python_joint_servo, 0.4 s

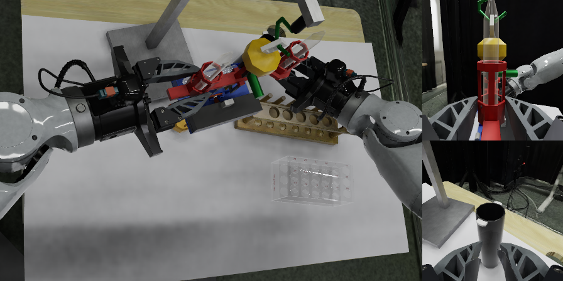R joints -72 -39 47 -62 47 -11 31, 499 -301 107, 69 55 -47, 62 -78 0, 23. L joints 76 -49 -46 -99 -39 -9 -35, 381 -48 299, 28 -96 0, -96 -28 0, 29. Camera 149 203 924, 22 -38 -90, -10 -93 37
right.servo_j([-1.259, -0.675, 0.818, -1.081, 0.813, -0.198, 0.550])
right.gripper.move(0.023)
left.servo_j([1.320, -0.850, -0.799, -1.729, -0.673, -0.161, -0.612])
left.gripper.move(0.029)

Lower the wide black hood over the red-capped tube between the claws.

right.servo_j([-1.243, -0.698, 0.816, -1.050, 0.800, -0.201, 0.565])
right.gripper.move(0.035)
left.gripper.move(0.000)
